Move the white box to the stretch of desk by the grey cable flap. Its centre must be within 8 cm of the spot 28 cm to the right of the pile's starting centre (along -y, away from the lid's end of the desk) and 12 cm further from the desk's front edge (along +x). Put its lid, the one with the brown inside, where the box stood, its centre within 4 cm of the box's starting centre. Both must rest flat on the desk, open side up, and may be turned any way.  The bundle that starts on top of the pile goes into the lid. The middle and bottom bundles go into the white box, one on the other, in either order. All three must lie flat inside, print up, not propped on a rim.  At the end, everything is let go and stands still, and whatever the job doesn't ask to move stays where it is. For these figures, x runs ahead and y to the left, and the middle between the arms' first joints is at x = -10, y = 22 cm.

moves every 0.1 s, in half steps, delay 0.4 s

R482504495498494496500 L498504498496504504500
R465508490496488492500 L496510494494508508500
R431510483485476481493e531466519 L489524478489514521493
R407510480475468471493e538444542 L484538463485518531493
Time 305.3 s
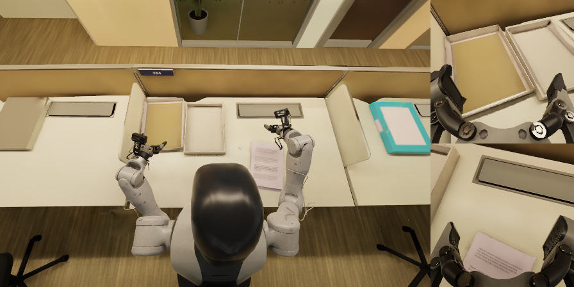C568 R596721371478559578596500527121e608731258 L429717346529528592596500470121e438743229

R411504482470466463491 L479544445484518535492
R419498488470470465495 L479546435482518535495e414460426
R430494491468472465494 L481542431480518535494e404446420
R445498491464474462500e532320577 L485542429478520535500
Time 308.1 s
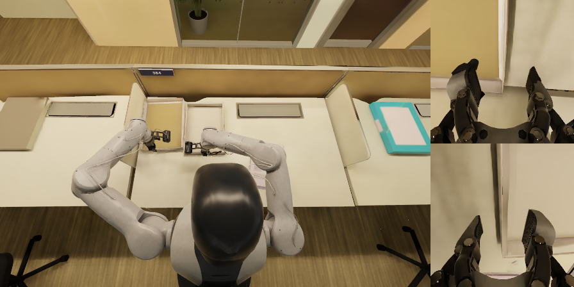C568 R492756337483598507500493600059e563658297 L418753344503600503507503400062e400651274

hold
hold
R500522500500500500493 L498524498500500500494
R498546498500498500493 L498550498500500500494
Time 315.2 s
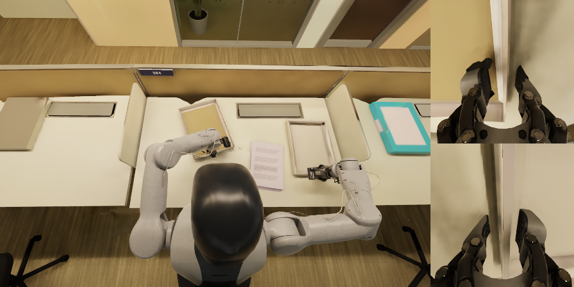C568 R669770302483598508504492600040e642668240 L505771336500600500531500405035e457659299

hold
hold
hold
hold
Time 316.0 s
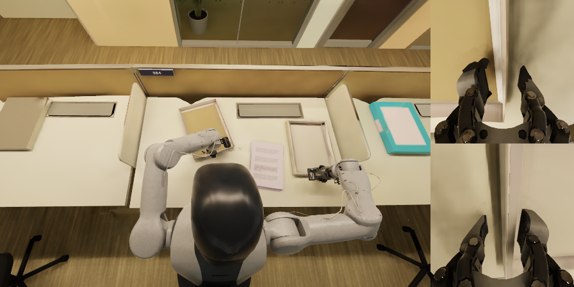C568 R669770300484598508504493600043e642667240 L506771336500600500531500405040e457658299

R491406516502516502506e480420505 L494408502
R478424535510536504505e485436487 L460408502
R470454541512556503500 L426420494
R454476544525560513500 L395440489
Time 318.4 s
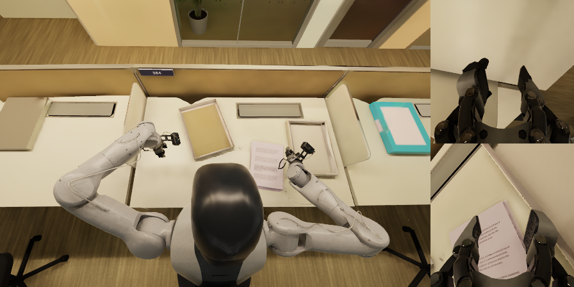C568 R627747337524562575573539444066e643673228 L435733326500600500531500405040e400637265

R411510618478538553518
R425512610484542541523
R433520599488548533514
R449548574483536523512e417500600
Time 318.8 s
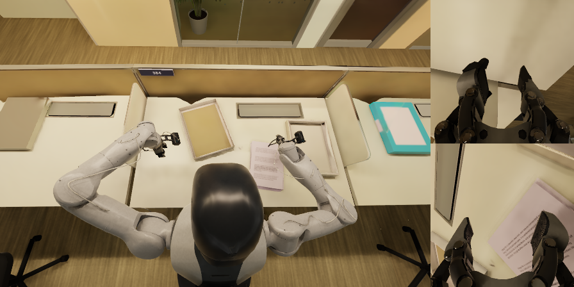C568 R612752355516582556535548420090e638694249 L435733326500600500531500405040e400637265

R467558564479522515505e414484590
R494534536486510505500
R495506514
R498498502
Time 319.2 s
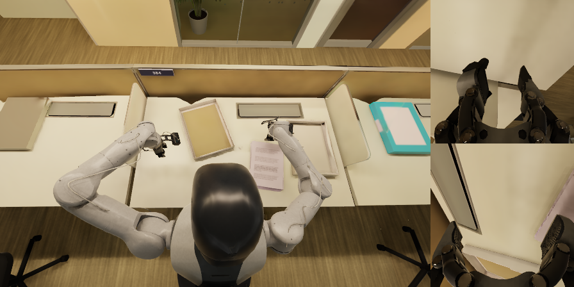C568 R600756372507590543497543410115e625700272 L435733326500600500531500405040e400637265

hold
hold
R502520500
R502540498
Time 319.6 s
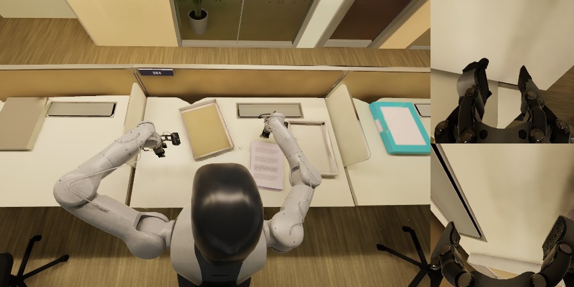C568 R596763380504594534486534407120e614698283 L435733326500600500531500405040e400637265

R502544494
R502538494
R502526498e500490504
R502522498e500484506
R506508500
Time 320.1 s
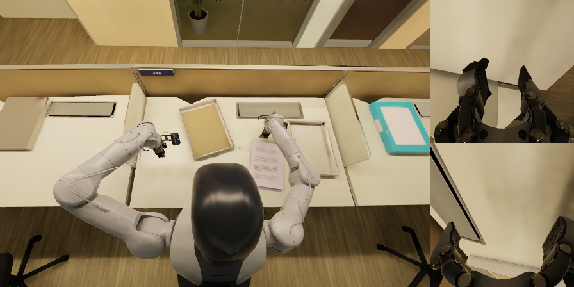C568 R596767380504594534486534407120e614699283 L435733326500600500531500405040e400637265

R506506498
R506508496
R506508496
R506508496
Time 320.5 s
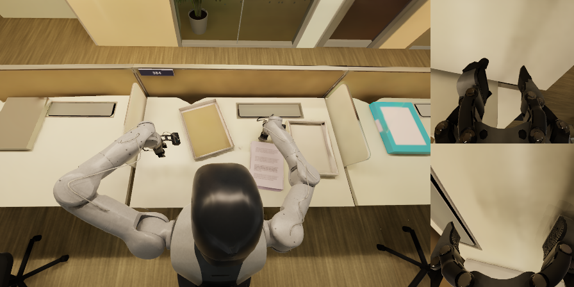C568 R595771380503594534486534407120e613698283 L435733326500600500531500405040e400637265

R506506496
R506508496
R506508496
R506508496
R506508496
R506508496
R506508496
R506508496
R506504492
R503502488
R501500478
R499498472
R494500466
R490500462500498500500e531484479
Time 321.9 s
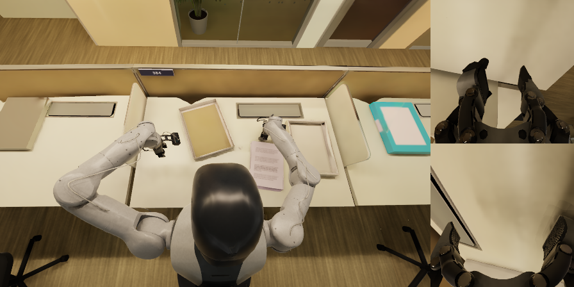C568 R596771380504594534486534407121e614698283 L435733326500600500531500405040e400637265

R486502459500494500500e531482479
R488502459500492498500
R486502457500492498500
R486504455498492500500
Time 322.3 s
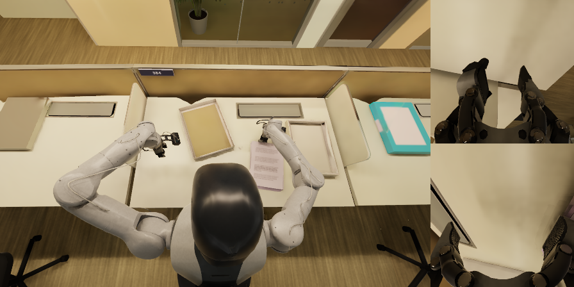C568 R594771374504594534486534407121e618698280 L435733326500600500531500405040e400637265

R486506455498494500500
R488506455498494500500
R486508453498492500500
R488508453498492498500
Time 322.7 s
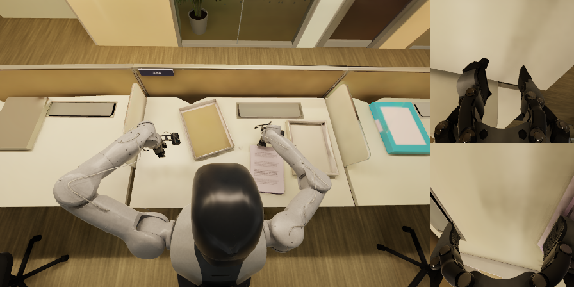C568 R591770368503594535490535407120e623695276 L435733326500600500531500405040e400637265

R488508453498492498500
R488506455498494500500
R490506452498494500500
R490506452498492500500e517486479
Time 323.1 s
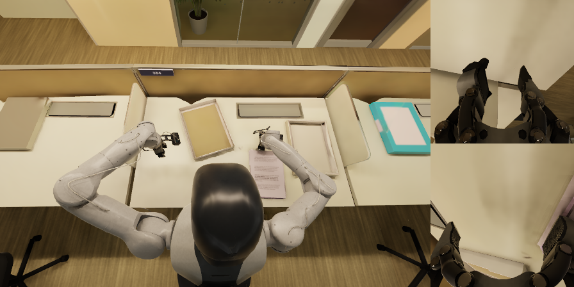C568 R587770359500594535496535406120e627695271 L435733326500600500531500405040e400637265

R490508452498492500500e517488479
R492504454500494498500
R492502454500494498500
R490506450498492500500
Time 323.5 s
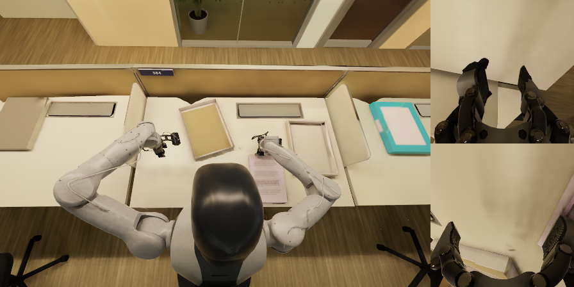C568 R584770350499594535500535406120e631694266 L435733326500600500531500405040e400637265

R492506452498492500500
R494506452498492500500
R494506452498494500500
R494506452498494500500
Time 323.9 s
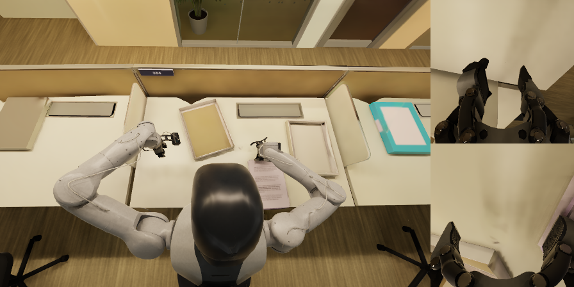C568 R581770342497594535505535407120e634692262 L435733326500600500531500405040e400637265

R496506468
R501506486
R502504494
R502504494
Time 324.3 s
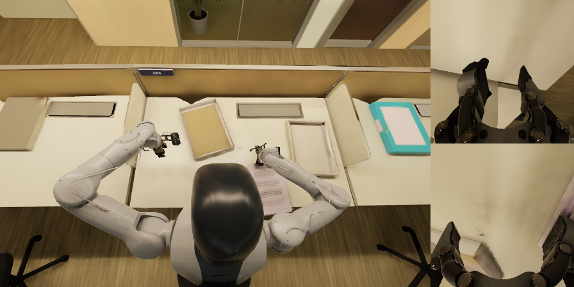C568 R579770334495594535510535407120e636691258 L435733326500600500531500405040e400637265

R502504496
R502504496
R502504496
R502502498
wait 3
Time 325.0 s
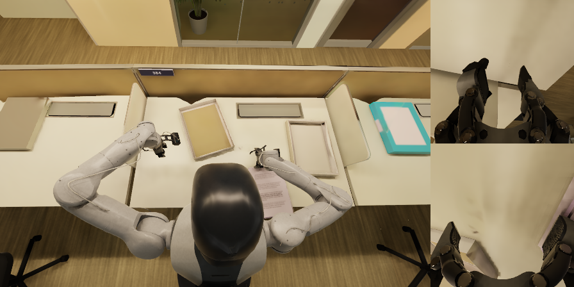C568 R579771331495594534511535407120e637691256 L435733326500600500531500405040e400637265

R514494503
R526486509
R537480516
R535476522
R523482515
R510488506
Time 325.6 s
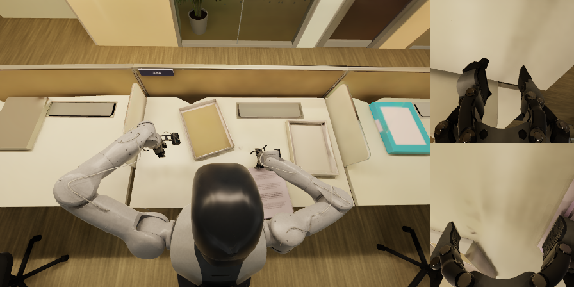C568 R581771330494594533512533406120e637691255 L435733326500600500531500405040e400637265

R502492492
R501494482
R505496474
R507498470
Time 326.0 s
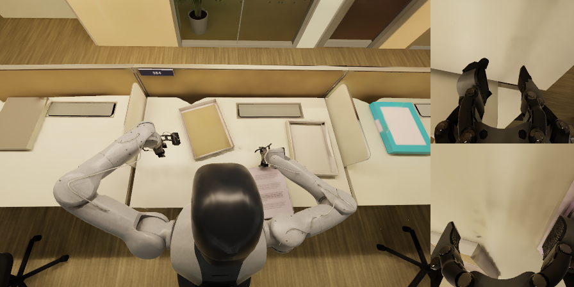C568 R586769332495594533511533406120e639689252 L435733326500600500531500405040e400637265

R506500468
R504500468
R504498468
R504498466
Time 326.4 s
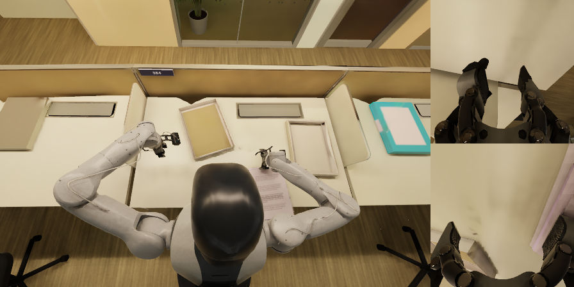C568 R587768327495594533511534407120e640688249 L435733326500600500531500405040e400637265

R503490482
R500480498
R507454488506500502500
R517432471510502504500
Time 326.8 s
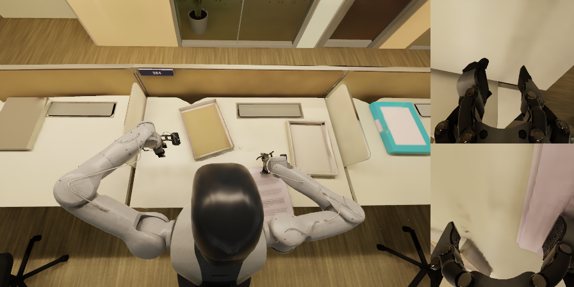C568 R588768320495594534511534407120e642686243 L435733326500600500531500405040e400637265

R556436451515512513492
R589446442521518521492
R617462426523526519490
R614472415521528521494
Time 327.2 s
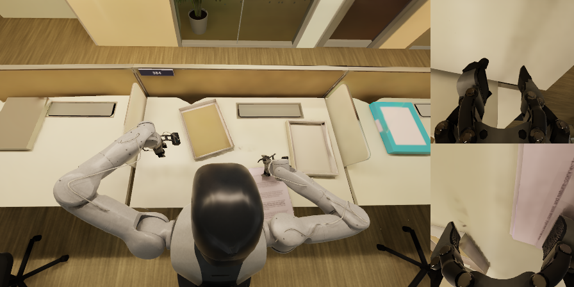C568 R588763316494594534511535407120e643682235 L435733326500600500531500405040e400637265

R597482395523522517493
R583488382525520511495e394414369
R556496367520514505494e387414399
R541500360516510499500
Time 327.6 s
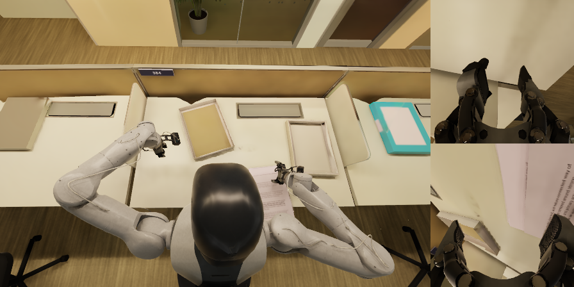C568 R603753303483586549495549413110e638669205 L435733326500600500531500405040e400637265

R517498361514504497494
R506496364514500493500
R488494368510496490492
R476494373505492486494
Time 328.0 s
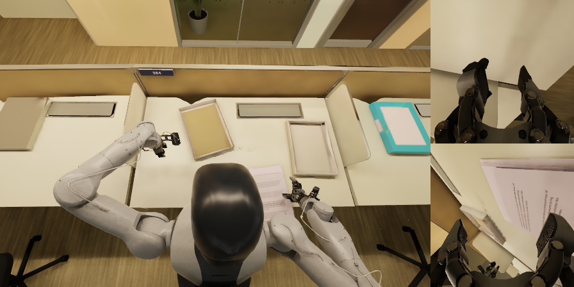C568 R616751280482574565484563424102e619653180 L435733326500600500531500405040e400637265

R463504388501484482486
R455516398499482480489
R468532411505486488482
R486546419510490496487e495538476
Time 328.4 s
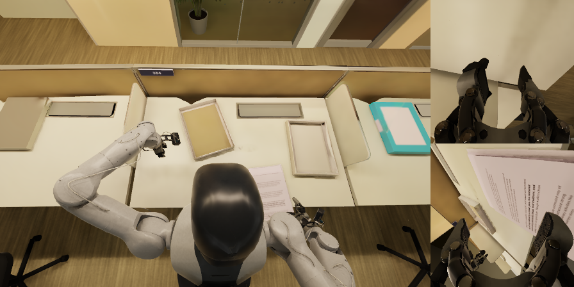C568 R614749254482568571491571430094e598643171 L435733326500600500531500405040e400637265

R498532454506494500493e507530484
R499512488
R502500504
R502500504
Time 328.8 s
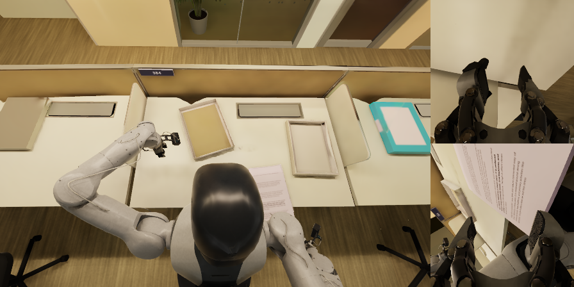C568 R606752235481569570507572431078e586640168 L435733326500600500531500405040e400637265

R502500504
R500500504
R500500504
R500500502
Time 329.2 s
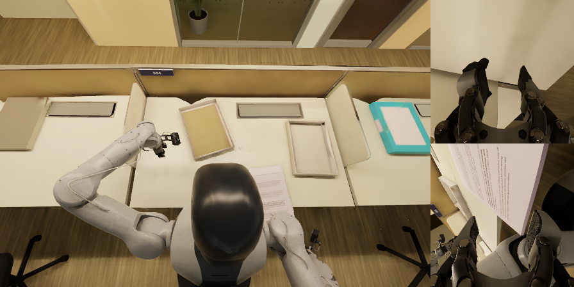C568 R606757229480567571508574433071e587644166 L435733326500600500531500405040e400637265

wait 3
R502508498506500500500
R502516496514500501500
R501540488526502505489
R503558484538500504489
R500556500540500506487
R497544522540502506492e487632479
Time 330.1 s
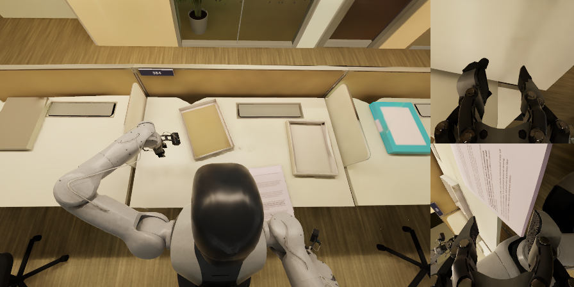C568 R606757230480564574509576436071e588648165 L435733326500600500531500405040e400637265

R490524543534502506491e469614485
R491510557532504504494
R494482540524502503476
R495462518516502503478e466516496
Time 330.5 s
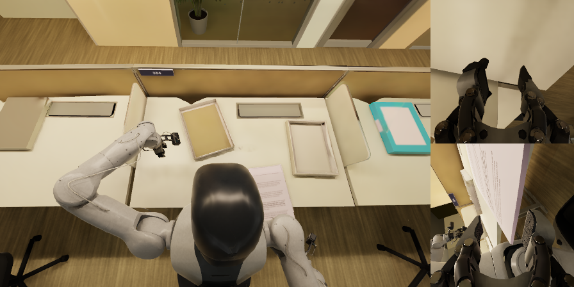C568 R606766228477542588507590458056e590667160 L435733326500600500531500405040e400637265

R496452506512500501467e454502492
R502448506512504501477
R502468504506502502480
R500490498500500500492e486500499
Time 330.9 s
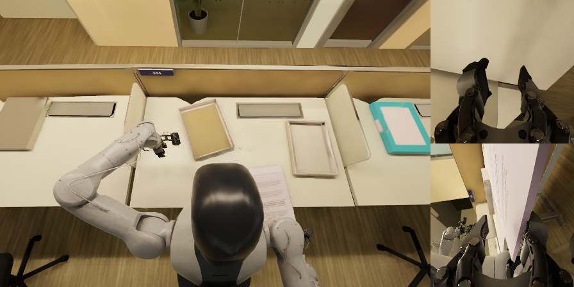C568 R604765236476524594504597477036e586682158 L435733326500600500531500405040e400637265

R502498498500500500495e486506499
R502498500502502500495
R500498500500502500495
R500498500
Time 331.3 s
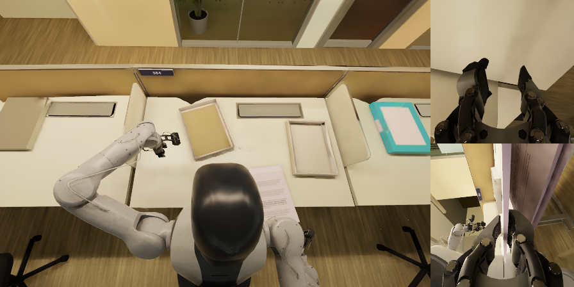C568 R604758237476518596503598482006e581681157 L435733326500600500531500405040e400637265

hold
hold
hold
R498488508
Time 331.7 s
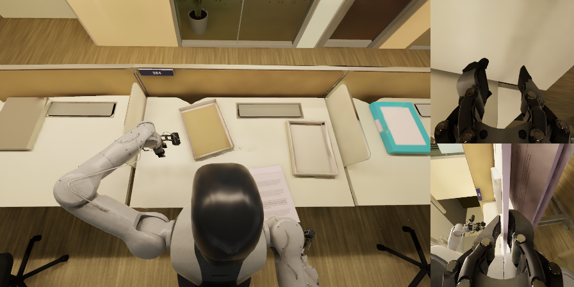C568 R604758237477518596503598482006e579682157 L435733326500600500531500405040e400637265

R497474514
R492448544e462488498
R487430573500498500495e458484498
R489430605494488498495
R488446621484478499495
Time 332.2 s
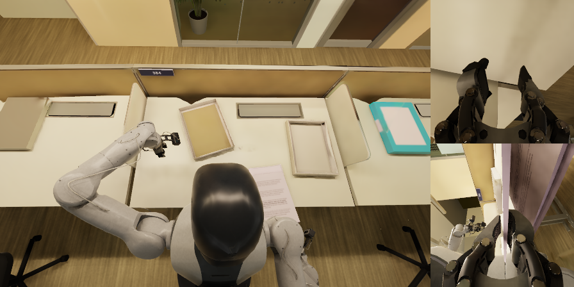C568 R604756238477518596502598482006e578681157 L435733326500600500531500405040e400637265

R492446621478470499495
R493446610472464499495
R495444612470464499495
R494444618472466501495
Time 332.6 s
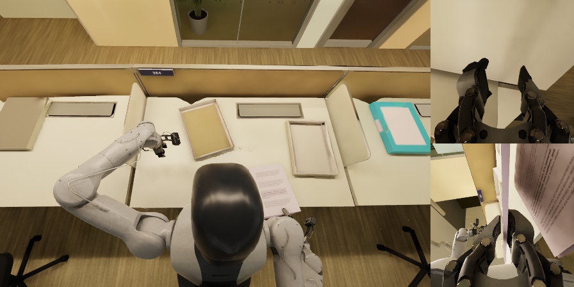C568 R603745254473523593502597476006e578677157 L435733326500600500531500405040e400637265

R482450627478472503495
R472456633484480503495
R452468632496490504495
R438478629504498504495e591526606
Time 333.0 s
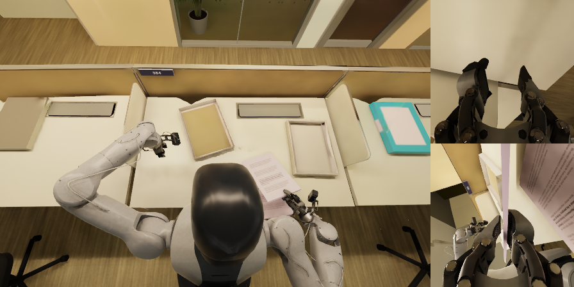C568 R603735277454542579506590456006e602674164 L435733326500600500531500405040e400637265

R415496614510504506495e573520603
R401508605516508505495
R384520582520512505495
R373524568522512501495
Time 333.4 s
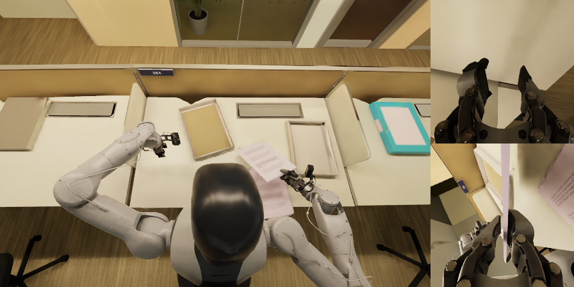C568 R599729304448547571507585448006e627678183 L435733326500600500531500405040e400637265

R360532549520508499495
R358536539522506499495
R349540527518500497495
R347546521514496493495
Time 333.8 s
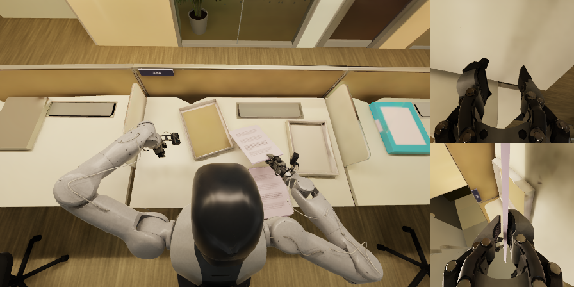C568 R582731325456536583500592460006e639681206 L435733326500600500531500405040e400637265

R343538521516494493495
R343534519514492493495e399578651
R345526523510490496495e397582609
R353522529506492500495
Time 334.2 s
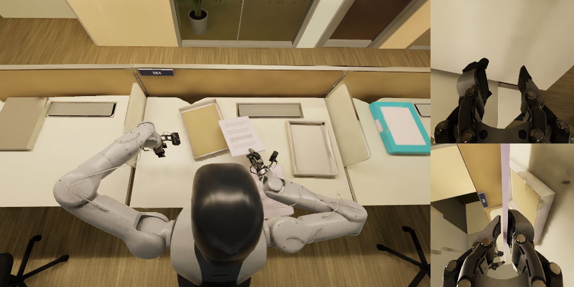C568 R558737335466523591499597475006e640684246 L435733326500600500531500405040e400637265

R358510541506492500495
R360502547504492502495
R413494528e437530529
R464492508e480518503
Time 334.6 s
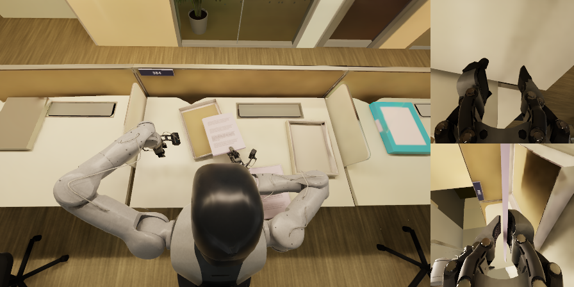C568 R533743340465518592504598483006e624695275 L435733326500600500531500405040e400637265

hold
hold
R498496502
R498496502
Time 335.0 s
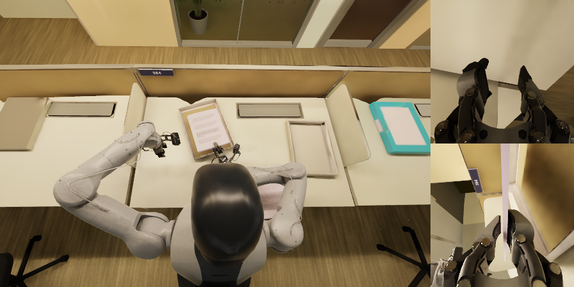C568 R509745347461515591505599485006e606702287 L435733326500600500531500405040e400637265

R500496500
hold
hold
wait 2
R498504506
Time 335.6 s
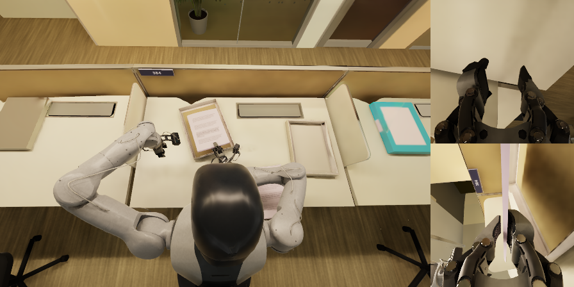C568 R509744347461515591505599485006e605703287 L435733326500600500531500405040e400637265

R495508514498500498495
R488524537492500496495
R481534555490498496495
R481532563492498498495
R483530559492498498495
R484524549
R486518543e476522501
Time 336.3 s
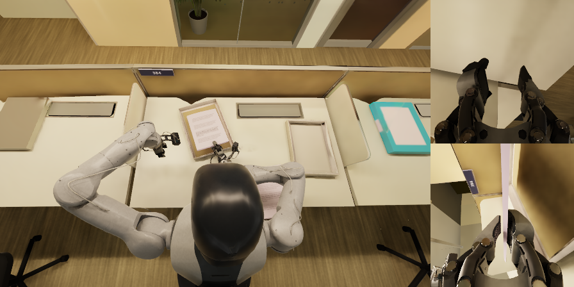C568 R507748352460520590506598481006e603704287 L435733326500600500531500405040e400637265

R491512522496502498514e488516499
R496506506492502498505
R496502500482500495525
R498498502476500493520
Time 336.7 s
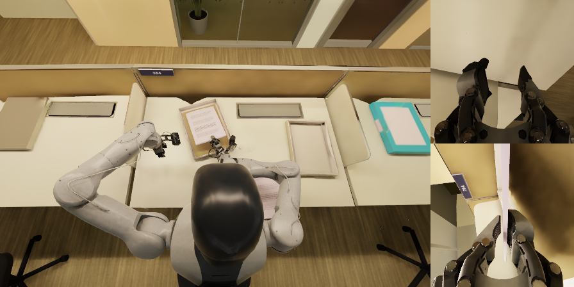C568 R504754363459524588508597478006e599704289 L435733326500600500531500405040e400637265

R500492508478500493537
R500496508478500493526
R498502508480500495538
R496504510484500497526
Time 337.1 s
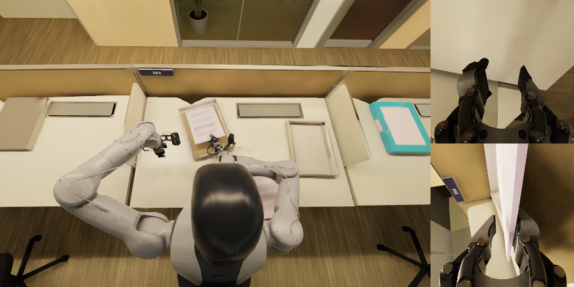C568 R503756365461532586511595470020e598705290 L435733326500600500531500405040e400637265

R495516512478500493538
R495524514472500491526
R504514490476502493525
R516506463480502493513e516502493
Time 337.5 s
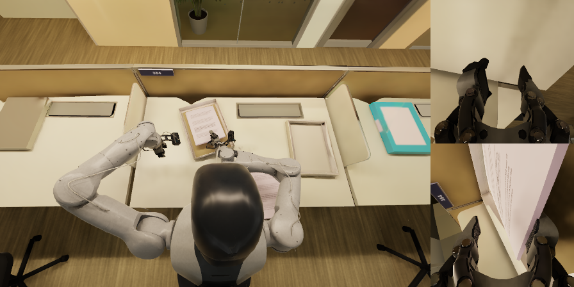C568 R503756366463549579515587454072e597701291 L435733326500600500531500405040e400637265

R513504469488500497507e516506491
R506504490
R502508496
R502506496
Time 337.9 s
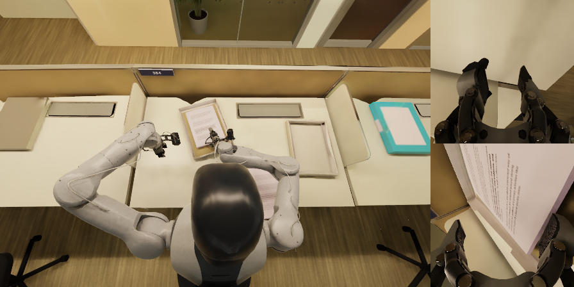C568 R504760366466564569520577439110e595699293 L435733326500600500531500405040e400637265

R502506496
R502506498
R502506498
R502504498
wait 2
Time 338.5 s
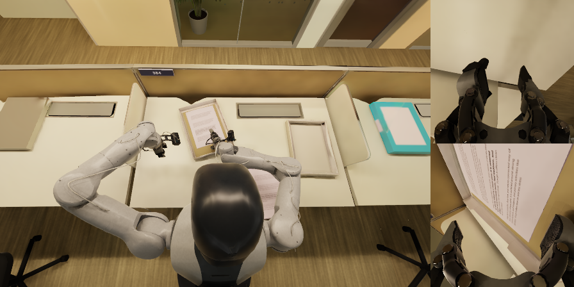C568 R505760363467566567520575436114e597699292 L435733326500600500531500405040e400637265

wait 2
R502486496
R504472490
R507434480
R515408471
R550422454502498500496
R587454436
